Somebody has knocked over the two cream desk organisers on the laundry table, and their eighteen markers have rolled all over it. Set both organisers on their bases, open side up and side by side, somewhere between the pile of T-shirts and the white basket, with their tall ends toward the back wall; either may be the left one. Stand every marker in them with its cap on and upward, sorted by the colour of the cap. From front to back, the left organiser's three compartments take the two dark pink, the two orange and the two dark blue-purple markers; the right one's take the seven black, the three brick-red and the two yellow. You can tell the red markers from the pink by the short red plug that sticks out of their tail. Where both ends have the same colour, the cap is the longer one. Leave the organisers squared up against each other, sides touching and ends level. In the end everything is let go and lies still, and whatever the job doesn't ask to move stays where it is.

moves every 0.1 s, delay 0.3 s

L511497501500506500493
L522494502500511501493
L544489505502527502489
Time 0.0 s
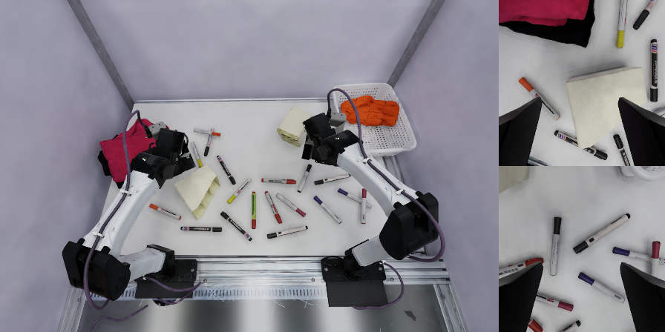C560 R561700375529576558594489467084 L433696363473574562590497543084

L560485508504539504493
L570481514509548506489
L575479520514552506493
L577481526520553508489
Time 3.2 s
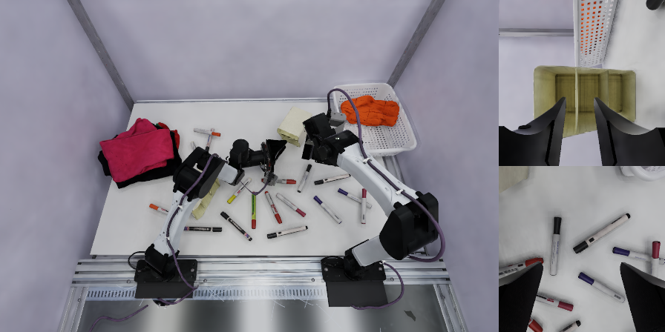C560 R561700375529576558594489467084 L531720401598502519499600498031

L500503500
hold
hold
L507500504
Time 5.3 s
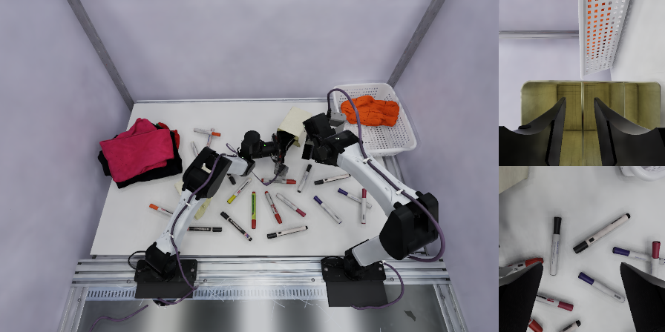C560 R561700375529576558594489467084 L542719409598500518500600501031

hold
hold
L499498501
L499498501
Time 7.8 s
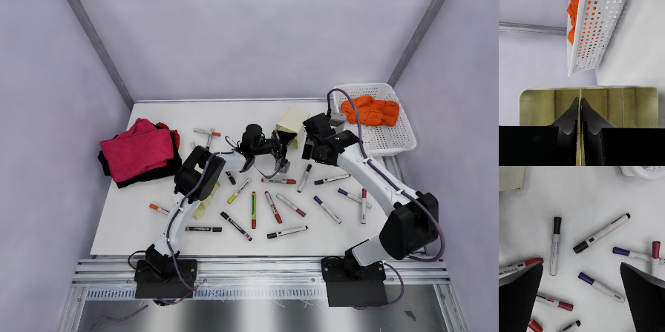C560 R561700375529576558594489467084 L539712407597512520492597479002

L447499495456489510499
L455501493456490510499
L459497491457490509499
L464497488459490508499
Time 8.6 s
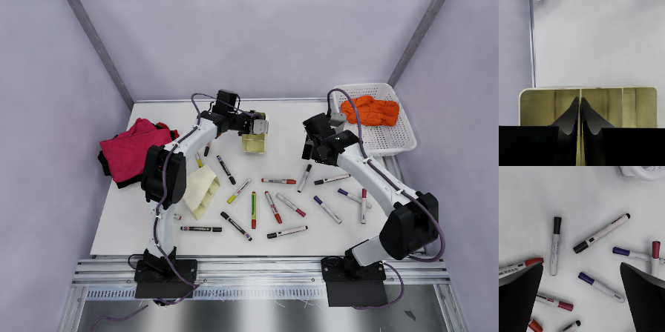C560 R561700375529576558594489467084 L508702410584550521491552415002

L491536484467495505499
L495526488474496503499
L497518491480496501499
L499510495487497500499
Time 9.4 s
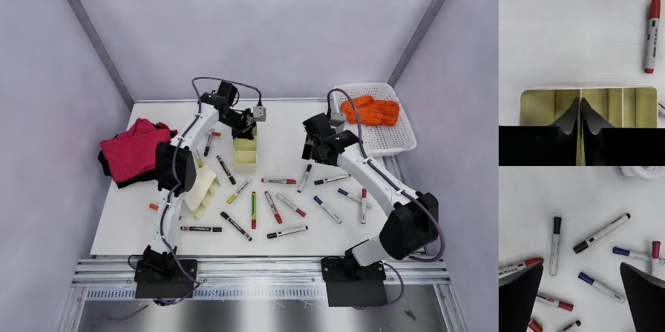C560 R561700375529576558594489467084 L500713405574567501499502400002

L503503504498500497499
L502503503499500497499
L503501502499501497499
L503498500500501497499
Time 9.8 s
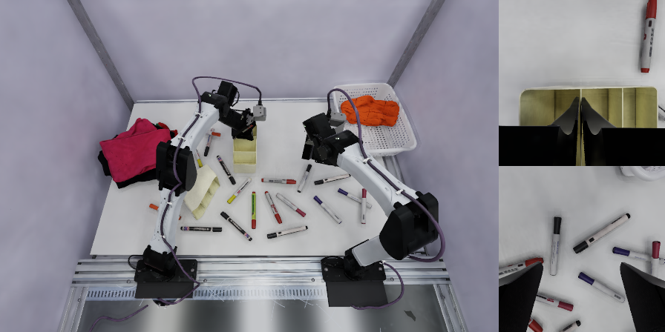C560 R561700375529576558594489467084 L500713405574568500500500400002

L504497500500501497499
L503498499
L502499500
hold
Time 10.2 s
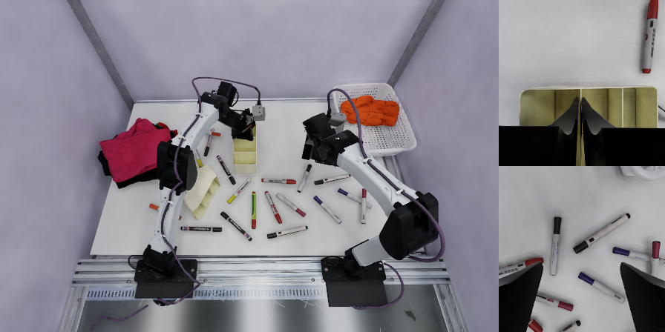C560 R561700375529576558594489467084 L500714405575566499500498400002

hold
hold
hold
hold
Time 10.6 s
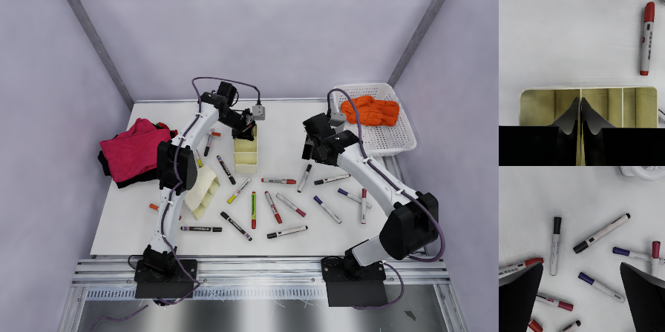C560 R561700375529576558594489467084 L501714405576565498500498400002

hold
hold
hold
hold
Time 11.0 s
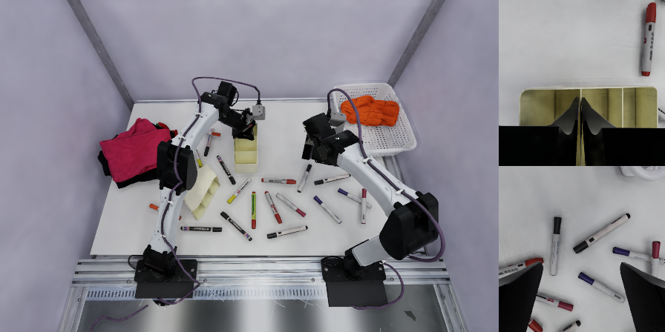C560 R561700375529576558594489467084 L501714405576565499500499400002

L498506499
L496510500
L496512501
L496509503
R486498498504495497500 L497506504503501499499
R472496497508489494500 L498505504503501499499
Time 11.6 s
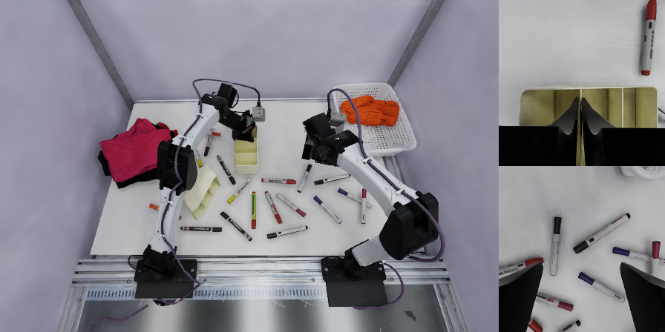C560 R561700375529576558594489467084 L501717405576565498500497400002

R448487495517479488492 L498504502
R434475498526472483492 L497505501
R428463502534467481490 L496504499
R429456506539465481500 L495505499
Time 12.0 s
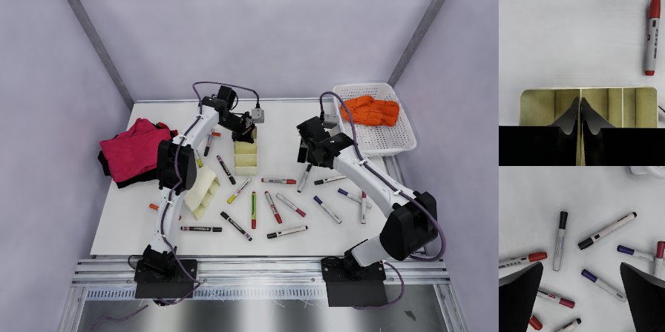C560 R555701373526575560596486475083 L501719405577564498500497400002

R435457507541466481493 L495504499501500502525
R437457508541466481500 L495504498500500502525
R436458506541466483493 L495502499501500502521
R435459504541465484500 L497495503503500501500
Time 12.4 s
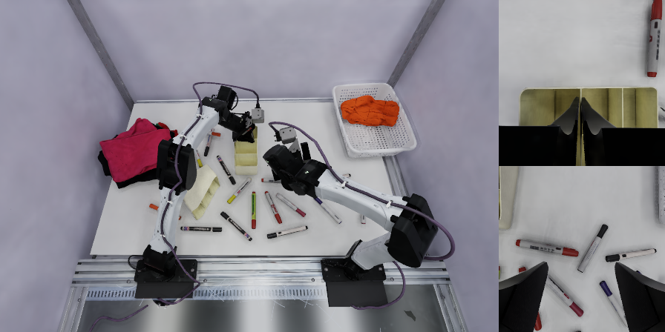C560 R530698368507555583595470512072 L501719406577563498499498400004

R434466500542463485493 L492486503503500501500
R431475495541461484500 L488478502
R429483489541457484493 L479462502
R428486484541454485500 L474446502
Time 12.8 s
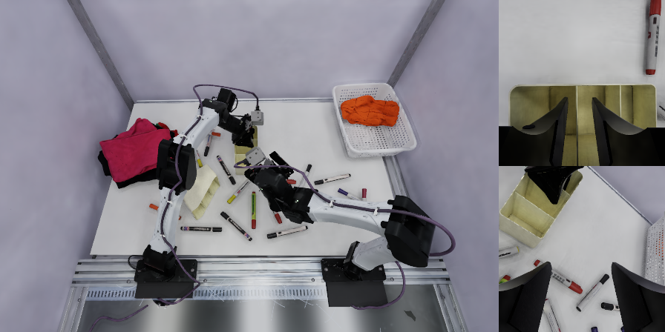C560 R511694366479527594576445533064 L500721405577564497499497400026

R430491478541453486494 L463438496504488505500
R431495473541452487500 L454444486503478509500
R434506468541451487500 L447458474502463510505
R436515463541450487500 L447457481508453509505
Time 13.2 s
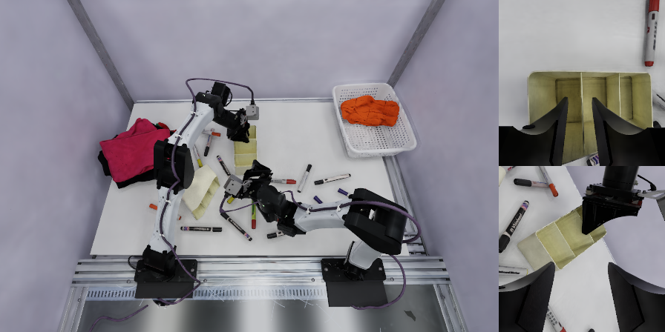C560 R494701364446511584544419539056 L495713407577564500501500400026

R445524464538453489500 L447463491514445504505
R450526465536456491500 L448467502517440499500
R457511473528468499500 L448473506518438492500
R464498480521478505500 L447473508519438487500
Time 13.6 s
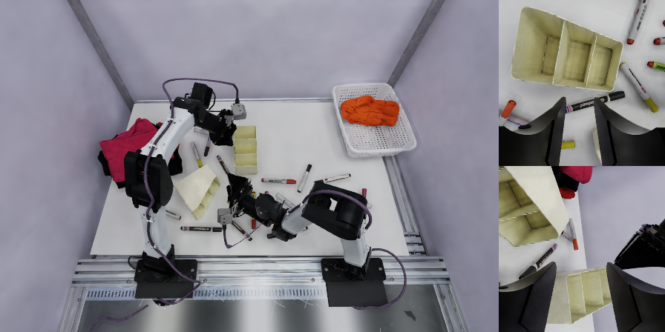C560 R476714356415507553508404526054 L479702394566572520529499404031

R477484488514488508500 L448468509521441482500
R486479492510493509500 L449462509523445480500
R492478496507496508500 L458461511522455481500
R493480497505496508500 L465463511519465483500
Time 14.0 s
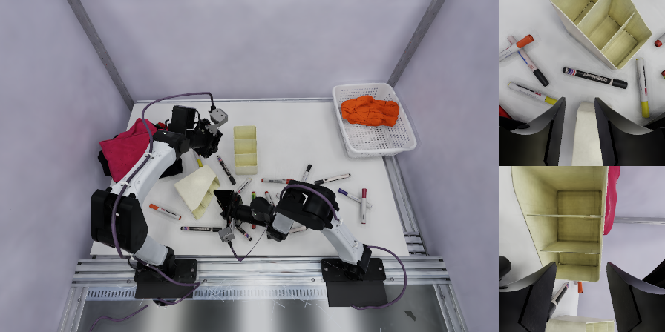C560 R465727350404510527492401507054 L464699386546567558573508432032

R494482497504497507500 L477471514514476488500
R494483497504497507500 L486480514510485492500
R495486498503498506500 L492486513507490496500
R497491499502498504500 L494490510505493497500
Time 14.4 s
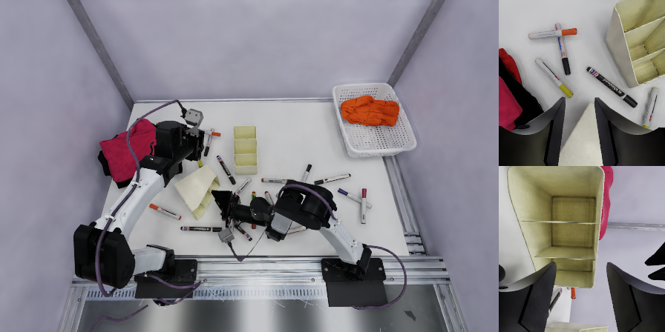C560 R464726349403507525494400503054 L453692385528551581594503466032

R499497499 L495491509505494498500
L495491509504495499500
L496492508504495499500
R501502501 L497495506503497500500
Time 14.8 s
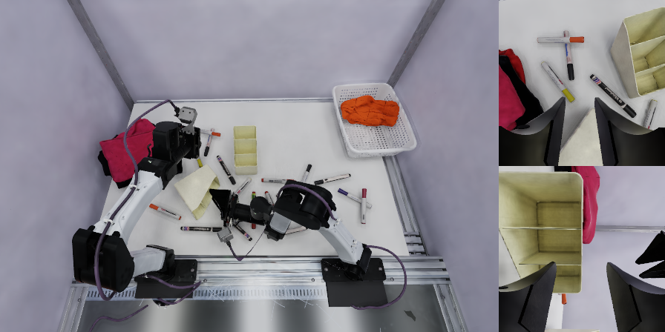C560 R462722349403501523499400500054 L451690386524547585596500472032

R500502501 L499497504
R500502501 L500499502
R500502501
R500502501 L501502500
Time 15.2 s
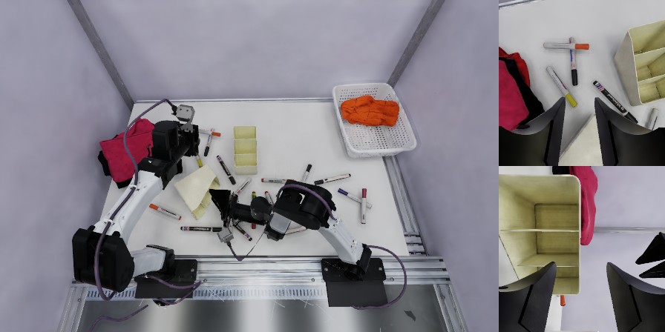C560 R462721349402500522500400500054 L450688388521544588597500477032

R500502501 L501502500
R500502500 L501502500
R500502500 L501501500
L501501499
R500502501
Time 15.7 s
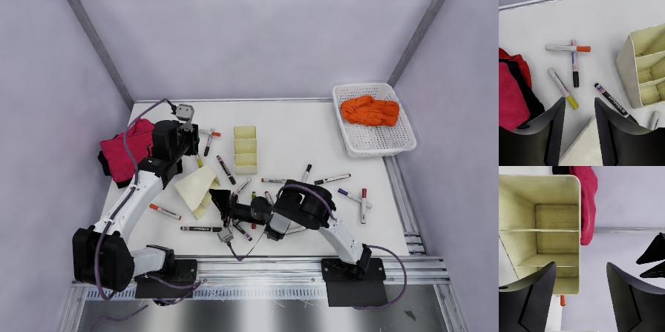C560 R462721349402500522500400500054 L450688388520543588597500477032

hold
R496501503499501499500
R492501505
R488500508
R488502509499502500500
R488505509
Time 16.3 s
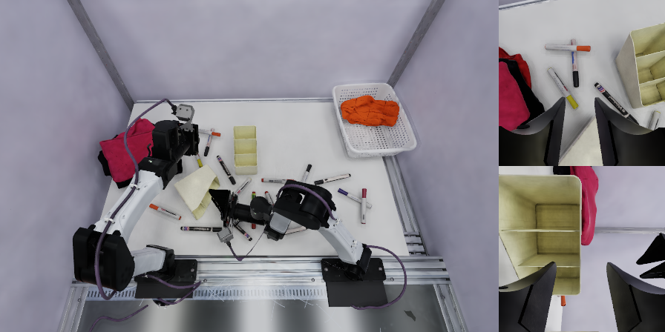C560 R462721349402500522500400500054 L450688388520543588597500477032

R489506509498502498500
R490506510498502498500
R489504510
R490504510
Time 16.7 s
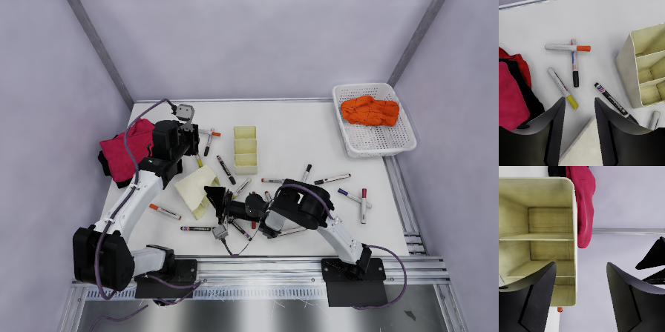C560 R457721351402499522501400499054 L450688388520543588597500477032

R490506510
R495506507
R498505505
R501505503
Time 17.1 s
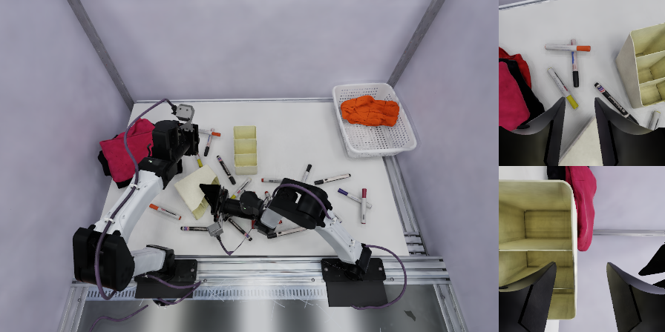C560 R453720353402499522500400499054 L450688388520543588597500477032

R501504503
R501503502
R501503502
R501502502
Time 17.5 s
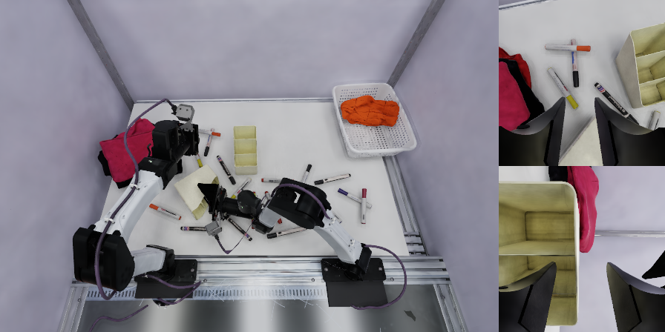C560 R452721354402500522500400500054 L450688388520543588597500477032

R501502503
R501501502
hold
hold
hold
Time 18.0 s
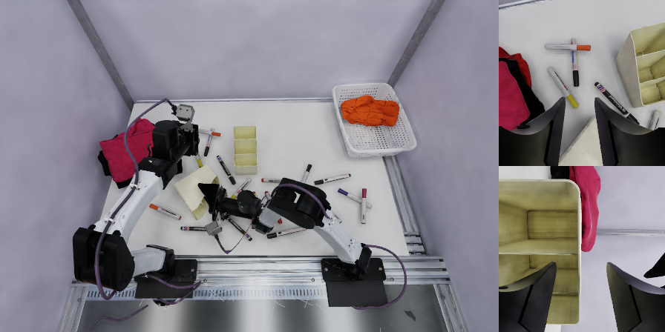C560 R452722354403501523499400500054 L450688388520544588597500477032

hold
R500499500501500500460 L493488492498496500500
R500499500501500500460 L486476483497493500500
R500499500500500500460 L470465465495486500500
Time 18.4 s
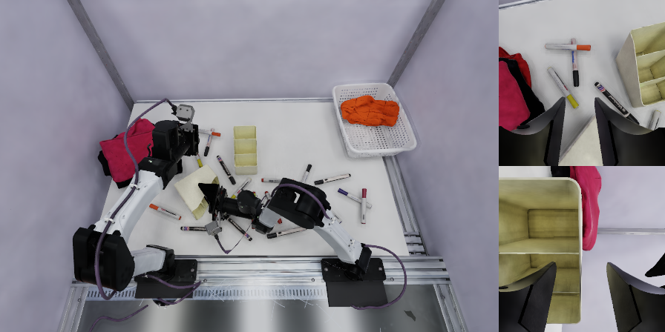C560 R452722355403501523499400501054 L450688388520544588597501477032

R500499500500500500484 L457454453495480499500
R500499500500500500492 L456462453495480499500
R500498500 L460477459493482499500
R500498499 L476497475492488499500
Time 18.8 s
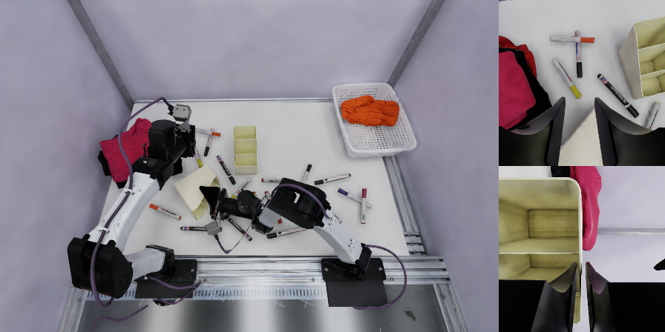C560 R452722355403501524499400501005 L446683382516547587598501482032

R500498499 L486508488492493499500
R500490499 L493507496494495499500
R500483500 L495501500497496499500
R502466501499501501498 L497498501499497499500
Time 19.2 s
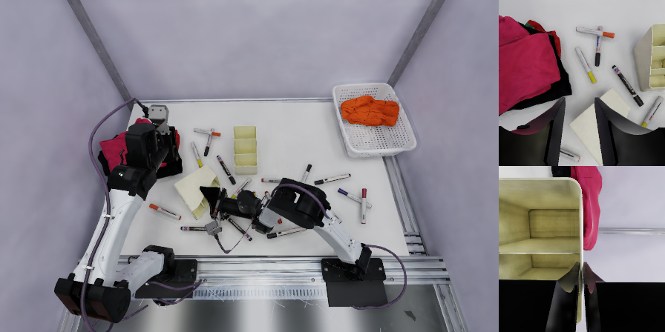C560 R452722355403501524499400501002 L436674371504548588600501495032

R503450501497503502498 L497496503500497499500
R510432504493508505498 L497496503501497499500
R517419507491512509498 L498496503
R526418510487515512498 L498498502
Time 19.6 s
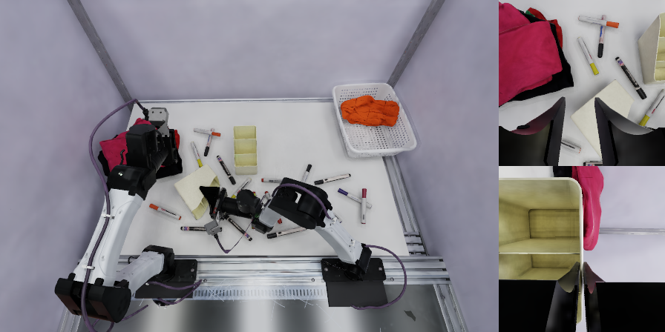C560 R452721355403504524497400503002 L435675370502552586600501497032

R532425513484517512498 L499498501
R539437517481519511498
R544445520479520510498
R550451523477522511498
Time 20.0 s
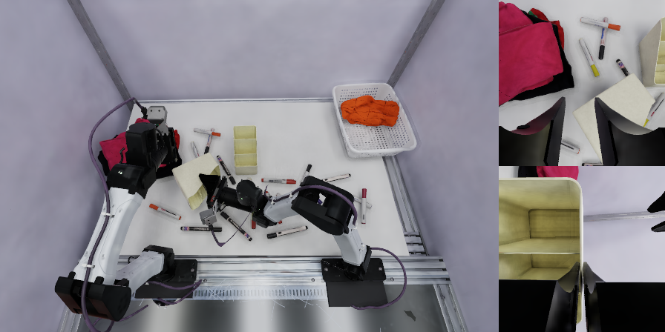C560 R456700357406500534504401511002 L434675370500551586600500499032

R554454525476523512498
R559459531474525513498
R562461534474527514498
R563463535473528515498
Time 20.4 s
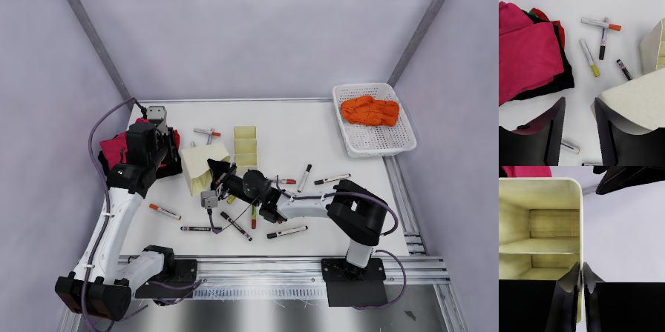C560 R466683361413500550516405527002 L434675370500551586600500500032

R564464534474528517498
R567472534473529518498
R568480533472529518498
R567491532471530518498
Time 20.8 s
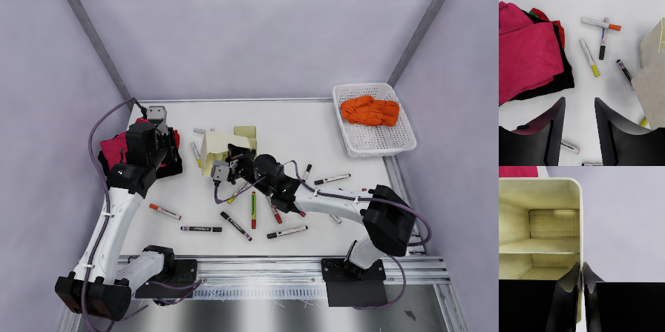C560 R482674371428508569533416544002 L434675370500551586600500500032

R566499531471530518498
R563508528471530518498
R561515527472530519498
R555526526472529518498
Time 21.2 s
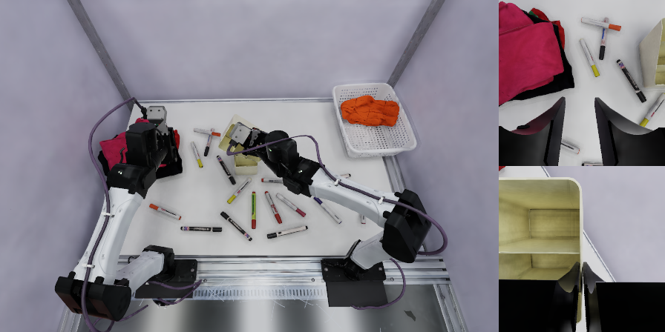C560 R501670383449521584557435551002 L434675370500551586600500500032

R549537526472529518498
R541549525472527516498
R535554522473526516498
R525555519476525516498
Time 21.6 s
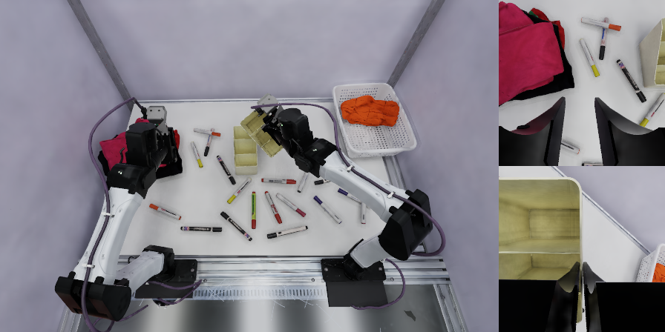C560 R520674392471539588580459544002 L434675370500551586600500500032

R518555517478523517498
R507554515481522517498
R500555513483520516498
R493546510487517514498
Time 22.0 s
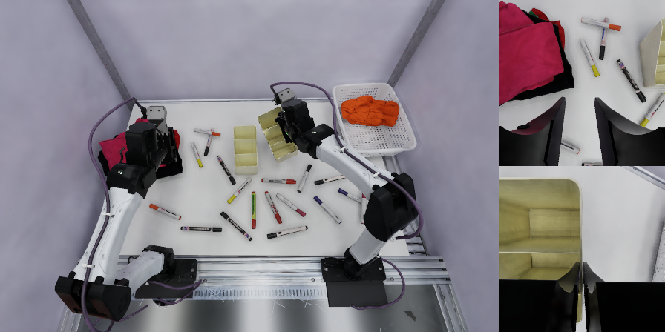C560 R532693400490561579593478529002 L434675370500551586600500500032

R488537507490514512498
R487522506494511510498
R486512506497509509498
R489502505500506507498
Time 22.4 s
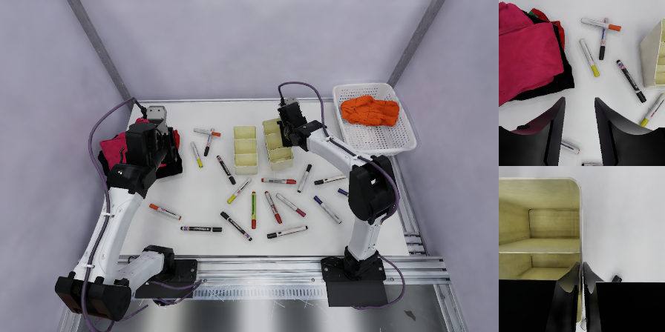C560 R533713403498575567599491513002 L434675371500551586600500500032

R492498504501503506498
R495495503501502504498
R495494503501501503498
R495494503501501503498
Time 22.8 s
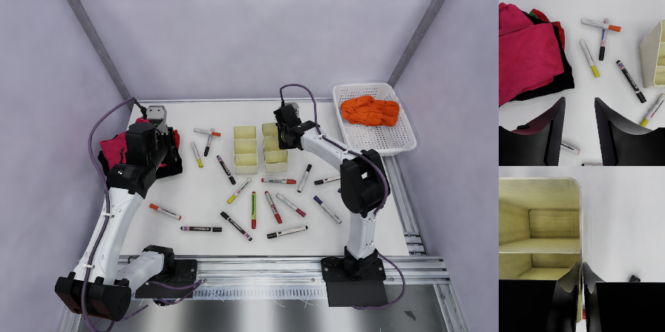C560 R531720403500578563600496505002 L434674371500551586600500500032

R495494503501500503498
R496496503
R497498502
R498499501
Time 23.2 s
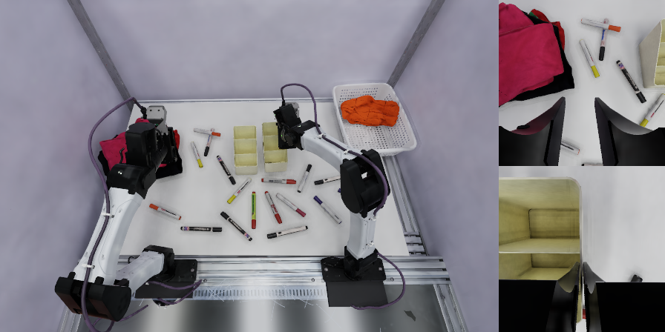C560 R531719404500578563600498503002 L434674371500551586600500500032

R498499501
hold
hold
hold
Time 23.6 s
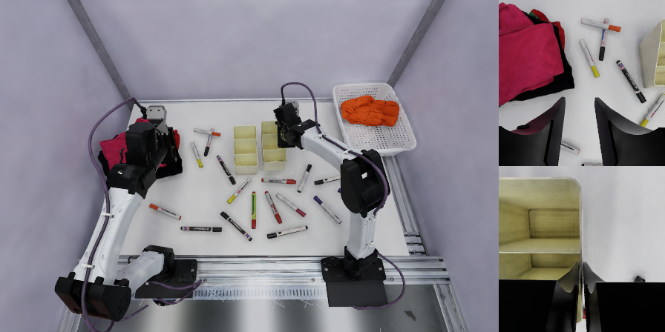C560 R530718404498578563600500504002 L434674371500551586600500500032

R497504501501501500498
R493509501
R493512501
R494514502
R495511502
R495508502502502499498
R494507500502502499498
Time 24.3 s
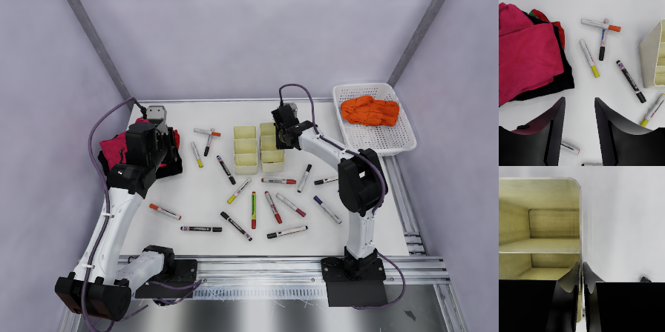C560 R528721404497578562600500504002 L434674371500551586600500500032

R494506500502502498498
R495503501502502498498
R496501503503502498498
R497501503502502498498
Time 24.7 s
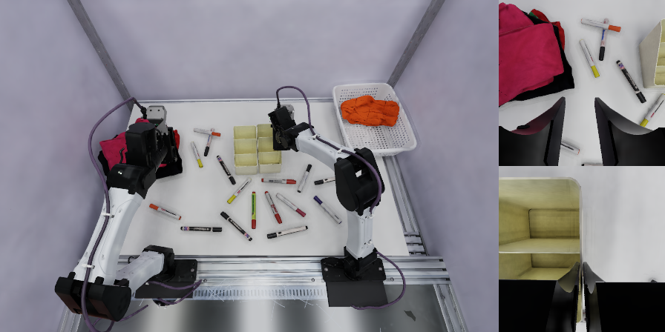C560 R525723404497578562600501504002 L434674371500551586600500500032

R499501502502502498498
R501501502
R503500501
R503500502
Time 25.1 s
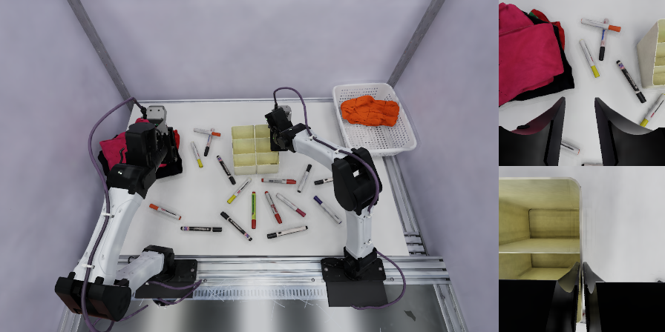C560 R523723404497578563600501504002 L434674371500551586600500500032

R503500502
R503500501
R503501501
R503501501
R502501501
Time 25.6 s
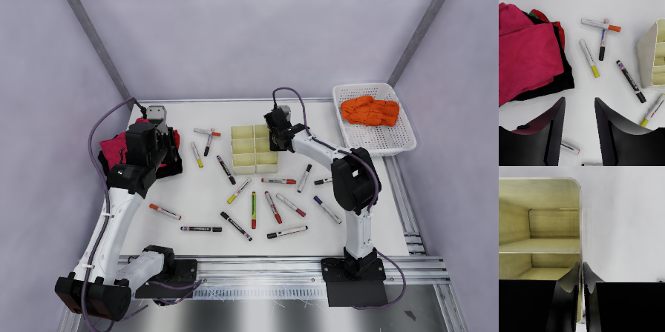C560 R523723404498578563600500503002 L434674371500551586600500500032

R502501501
hold
hold
hold
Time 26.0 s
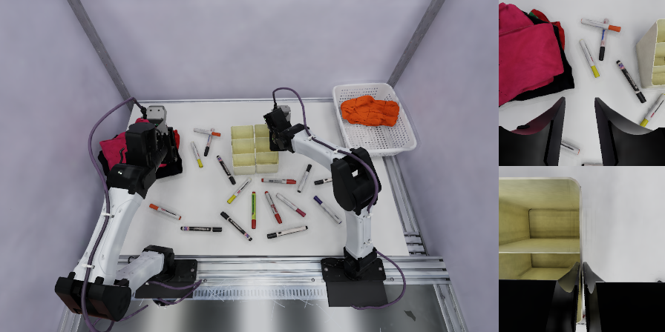C560 R523723404499577564600500503002 L434674371500551586600500500032

hold
R500502499
R500502499
R500502497
R501502496500498500498
R499502496
R496502496
R497502495
